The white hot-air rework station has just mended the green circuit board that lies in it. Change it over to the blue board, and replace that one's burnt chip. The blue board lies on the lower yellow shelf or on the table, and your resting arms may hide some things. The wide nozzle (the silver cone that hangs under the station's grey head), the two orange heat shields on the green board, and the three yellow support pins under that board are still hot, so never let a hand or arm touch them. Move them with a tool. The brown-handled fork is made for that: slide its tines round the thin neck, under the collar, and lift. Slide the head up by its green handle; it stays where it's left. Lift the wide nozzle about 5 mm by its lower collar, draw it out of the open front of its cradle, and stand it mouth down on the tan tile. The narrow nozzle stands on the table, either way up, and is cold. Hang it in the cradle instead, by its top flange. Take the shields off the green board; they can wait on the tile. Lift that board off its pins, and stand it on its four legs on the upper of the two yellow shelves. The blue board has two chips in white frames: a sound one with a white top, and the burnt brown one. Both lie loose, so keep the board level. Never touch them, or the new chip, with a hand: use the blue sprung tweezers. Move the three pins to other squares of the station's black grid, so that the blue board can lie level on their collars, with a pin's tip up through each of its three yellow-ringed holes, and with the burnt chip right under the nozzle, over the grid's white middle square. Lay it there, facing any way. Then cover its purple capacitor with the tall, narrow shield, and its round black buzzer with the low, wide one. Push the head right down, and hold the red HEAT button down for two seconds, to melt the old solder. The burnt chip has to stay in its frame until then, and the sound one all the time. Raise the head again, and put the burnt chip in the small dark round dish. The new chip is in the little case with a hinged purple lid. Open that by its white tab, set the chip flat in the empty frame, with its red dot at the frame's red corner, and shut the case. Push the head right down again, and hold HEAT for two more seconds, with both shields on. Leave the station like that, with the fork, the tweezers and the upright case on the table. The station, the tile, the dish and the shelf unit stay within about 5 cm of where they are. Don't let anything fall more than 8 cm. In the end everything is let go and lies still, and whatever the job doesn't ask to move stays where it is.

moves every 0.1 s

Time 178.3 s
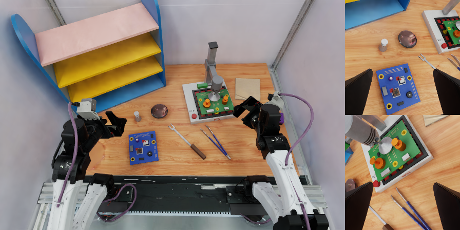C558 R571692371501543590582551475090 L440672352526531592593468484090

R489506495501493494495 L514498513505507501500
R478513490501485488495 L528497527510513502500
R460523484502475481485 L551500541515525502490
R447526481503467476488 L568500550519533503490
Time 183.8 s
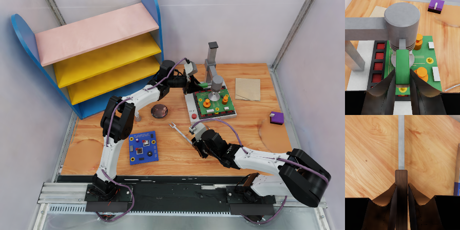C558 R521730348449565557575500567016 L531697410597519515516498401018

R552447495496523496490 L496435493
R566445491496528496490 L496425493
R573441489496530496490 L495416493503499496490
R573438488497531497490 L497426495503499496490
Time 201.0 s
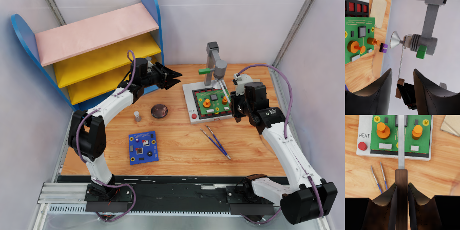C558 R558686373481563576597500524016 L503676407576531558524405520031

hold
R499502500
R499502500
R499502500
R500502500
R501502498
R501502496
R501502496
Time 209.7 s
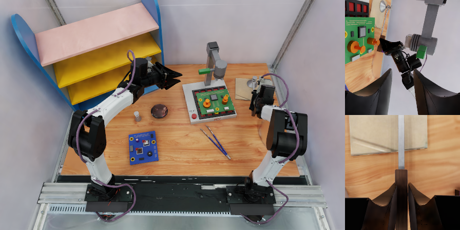C558 R600731406516564575598500479016 L503676407576531558524405520031

R499505496
R499505496
R499505497
R499504497
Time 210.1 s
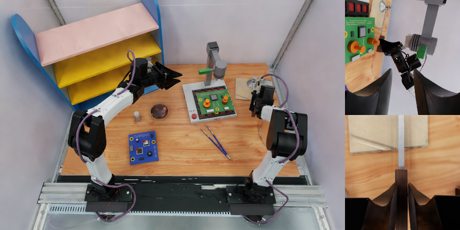C558 R600732406516564575598500479016 L503676407576531558524405520031

R500503498
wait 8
R500499500
R500498499
hold
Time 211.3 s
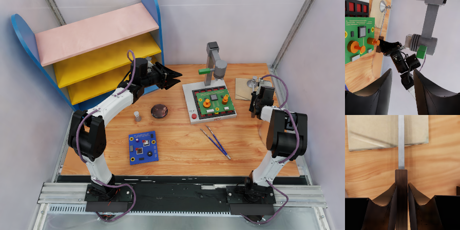C558 R599733405516565574598500479016 L503676407576531558524405520031

hold
R500498500
R500498500
R500498500
R500498500
hold
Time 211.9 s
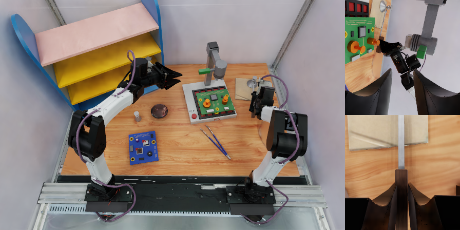C558 R599732405516565574598500479016 L503676407576531558524405520031

hold
hold
hold
R499500495
R498500490
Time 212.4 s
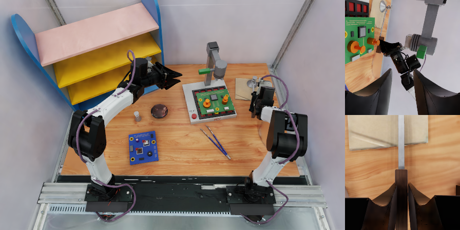C558 R599732404516565574598500479016 L503676407576531558524405520031

R497500482
R496498478
R489496472499499500490
R482494466497498500490
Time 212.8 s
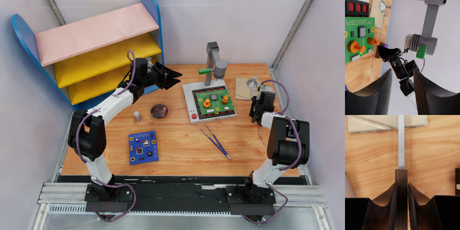C558 R598732396516565574598500479016 L503676407576531558524405520031

R469485462495495501490
R458478457493492501490
R446462461494489501490
R443451464496488500490
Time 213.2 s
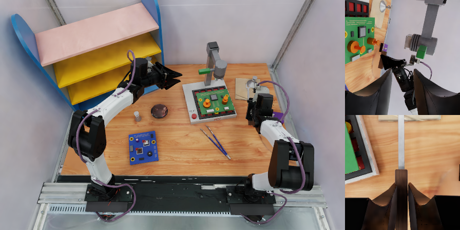C558 R588721388511563577599500487016 L503676407576531558524405520031

R448456468496490500490
R455461473495491500490
R466470480495494500490
R474477482494496500490
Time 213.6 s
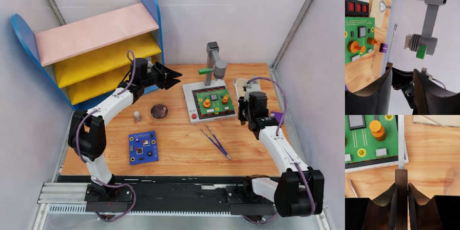C558 R572706380500560580600500500016 L503676407576531558524405520031

R465479480496493500490
R453475479498489500490
R434490477500481500490
R425507477501476500490
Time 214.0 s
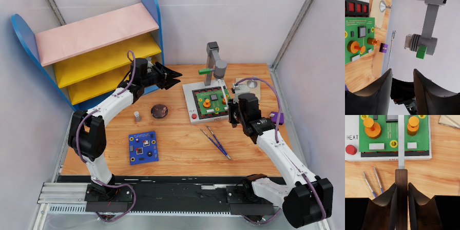C558 R555699373485559579598501518016 L503676407576531558524405520031

R425529479499475499490
R428548481496476498490
R425550481497474498490
R419546480500470499490
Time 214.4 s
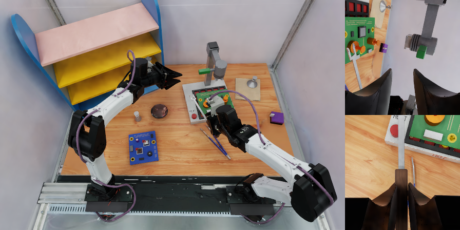C558 R533712365465563570589500545016 L503676407576531558524405520031

R415541477501468500490
R415538475502467501490
R419530481503470502490
R424524484504473502490
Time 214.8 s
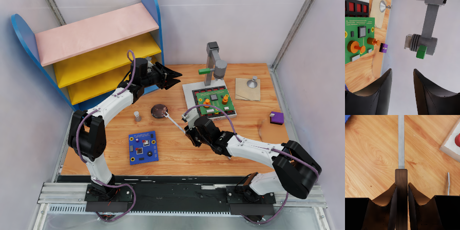C558 R510724357446564555572500570016 L503676407576531558524405520031

R438519493503480502490
R447515502502486501490
R454506514501492500490
R456502520501495500490
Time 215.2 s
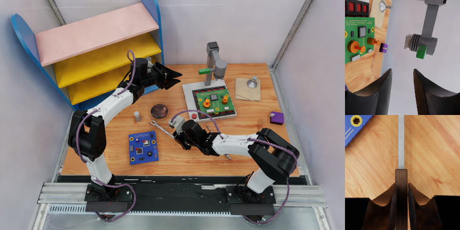C558 R500732355442565548564500577016 L503676407576531558524405520031

R466499515500496500490
R477500507500496499490
R486501500500496499490
R488501498500496499490
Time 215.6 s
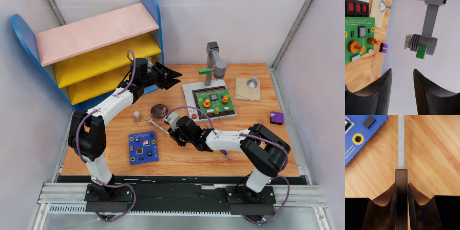C558 R494731360441565548563500577016 L503676407576531558524405520031

R488501498500496499490
R488501498500496499490
R490502498499496499490
R495503498499497498490
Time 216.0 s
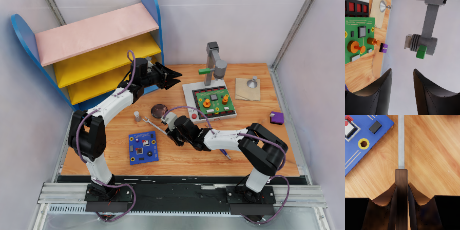C558 R491731360439564547561500579016 L503676407576531558524405520031

R500504498
R502503498
R501502499
hold
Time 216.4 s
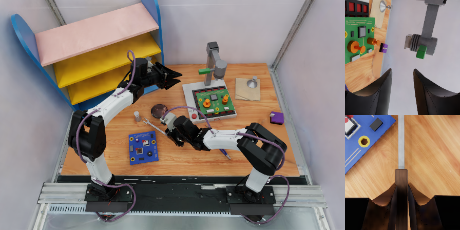C558 R491731359440566546560500580016 L503676407576531558524405520031

hold
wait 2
R496501502
R493502505
R492503506
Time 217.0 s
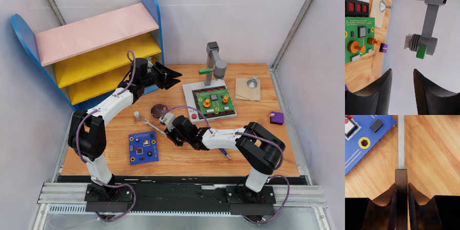C558 R490732360440566545560500580016 L503676407576531558524405520031

R493503506
R496501504
R497499503
R498498502
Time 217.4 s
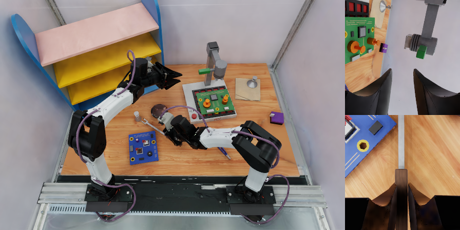C558 R489733360440567545560500580016 L503676407576531558524405520031

R498497502
R498497502
R498497502
R498498502
R498498501
R498498501
R499498502
R499498502
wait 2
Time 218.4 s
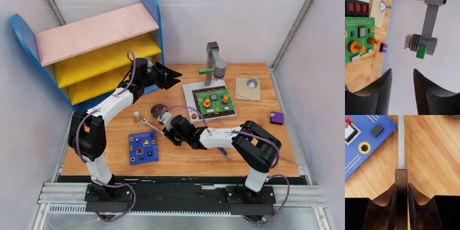C558 R489733361440566545560500580016 L503676407576531558524405520031

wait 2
R498501502
R495501504
R495501504
R497501502
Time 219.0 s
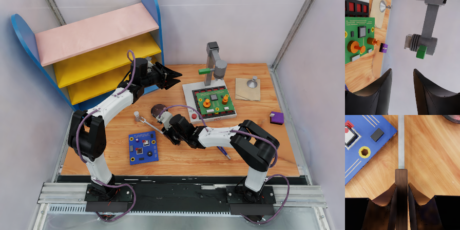C558 R487733362440566545560500580016 L503676407576531558524405520031

hold
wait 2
R497501502
R493501505
R490502508
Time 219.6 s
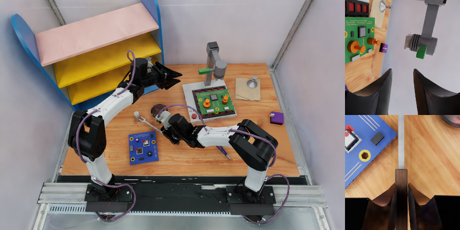C558 R486733363439565546560500580016 L503676407576531558524405520031

R489503508
R491503507500500500490
R493503505
R497502503
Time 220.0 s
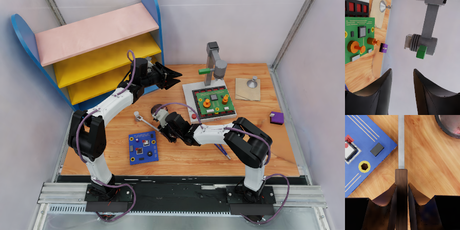C558 R482733365439565546560500580016 L503676407576531558524405520031

R498501501
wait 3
R498501502
R495502504
R493502506
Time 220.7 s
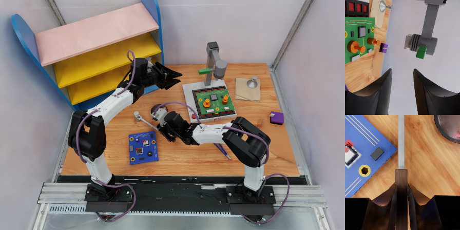C558 R481733366439564546560500580016 L503676407576531558524405520031

R492503506
R494503505
R496503504500500500490
R499504501
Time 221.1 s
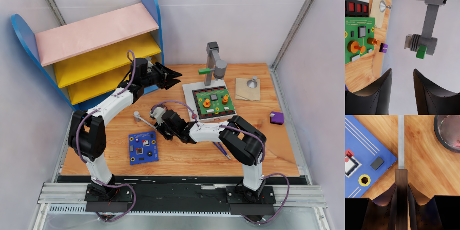C558 R478733368438564546560500580016 L503676407576531558524405520031

R501503500
R501502500
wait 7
R501502500
R501502500
R501501500
R501494500501500501490
R500487501502500502490
R499482501502500503490
R499478501503500504490
R499472501504500505490
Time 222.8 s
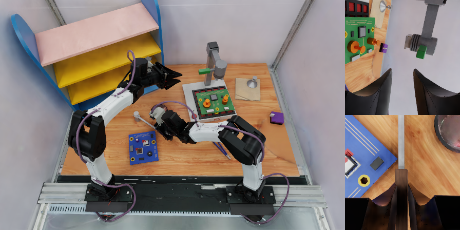C558 R478733368438564546560500580016 L503676407576531558524405520031

R498466501504500506490
R514469495502499504490
R530475489499499501490
R550475481497499498490
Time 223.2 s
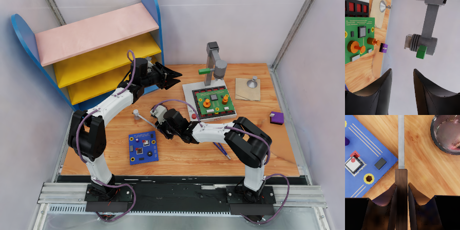C558 R480727367436561547559500580016 L503676407576531558524405520031

R563474476496499496490
R573471475496502496490
R576469473496504496490
R582471471495509495490
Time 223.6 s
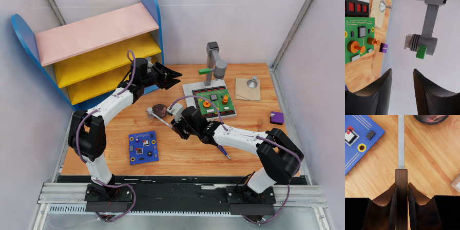C558 R500716362439562549563501577016 L503676407576531558524405520031

R588475471494514494490
R592481469493520493490
R594485469491524492490
R591481470492527493490
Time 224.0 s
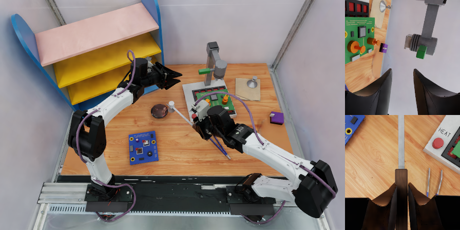C558 R520704357445561558573501568016 L503676407576531558524405520031

R590476472492529494490
R586475473493529495490
R582470474494528496490
R570471479497523498490
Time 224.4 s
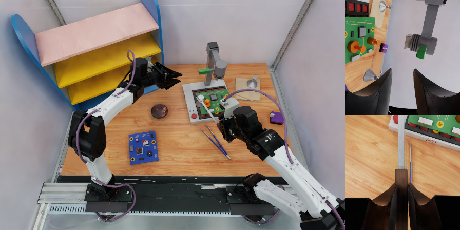C558 R544694352464562569589501546016 L503676407576531558524405520031

R560475481497519498490
R543485495496515498490
R529491507496510497490
R510494522498504498490
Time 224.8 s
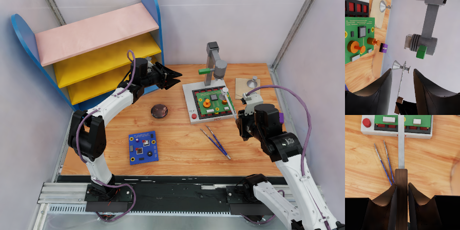C558 R561685352481562576597501523016 L503676407576531558524405520031

R498498532499501499490
R494497529500499499490
R494492524503498500490
R496489514504498501490
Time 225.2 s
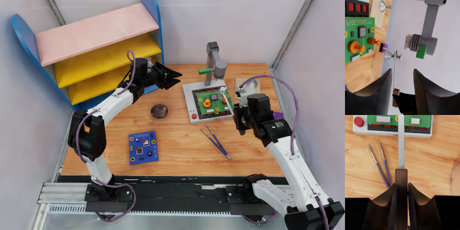C558 R560690360484568571597500522016 L503676407576531558524405520031

R498484507506498501490
R499485505506499501490
R500488503505499501490
R500489503504499500490
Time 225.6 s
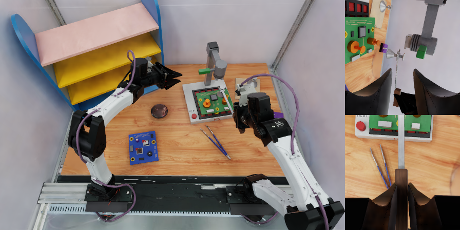C558 R560688361483567572597500523016 L503676407575531558524405520031

R500490502504499500490
R500490502503499500490
R500493501
R500495500
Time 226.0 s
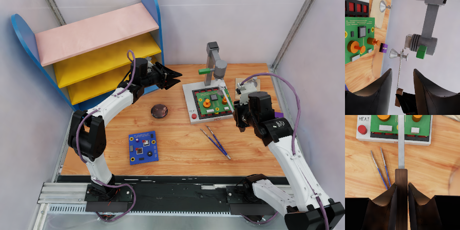C558 R560686361482565574597499524016 L503676407575531558524405520031

hold
hold
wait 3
R499500505
R498500510
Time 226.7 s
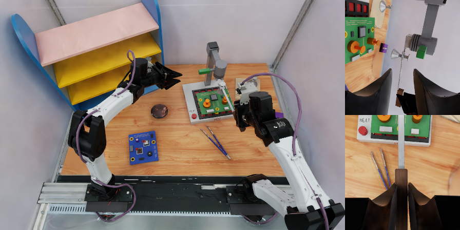C558 R560685362482564575597499524016 L503676407575531558524405520031

R498501512
R497504512
R498505508
R498503505
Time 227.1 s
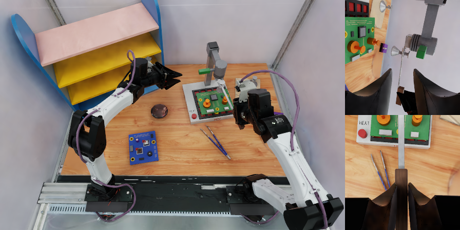C558 R559686364482565574597499524016 L503676407575531558524405520031

R499502504
R499503503
R499503503
R499503502
R499503502
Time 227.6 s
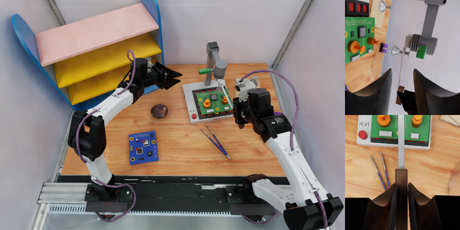C558 R559686365482564574597499524016 L503676407575531558524405520031

R499503501
R499502500
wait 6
R501502500
hold
hold
R500502501
R499502502498500500490
R499502502
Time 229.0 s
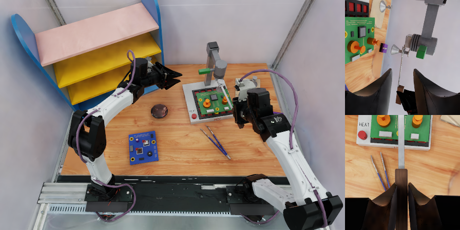C558 R559686365482565574597499524016 L503676407575531558524405520031

R499501502
hold
R500496500
R500496500
R500496500
R499496500
R499496500
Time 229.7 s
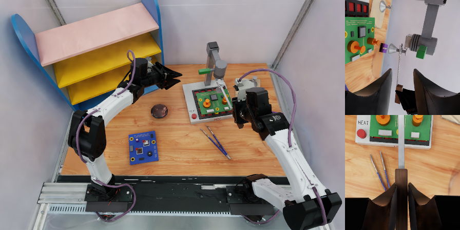C558 R559687365483566573597499524016 L503676407575531558524405520031

R500496500
R500497499
hold
hold
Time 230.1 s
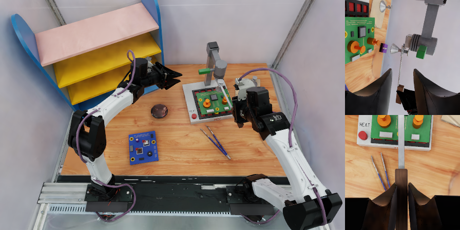C558 R559686366482565574597500524016 L503676407575531558524405520031

R501501499
R501501499
hold
hold
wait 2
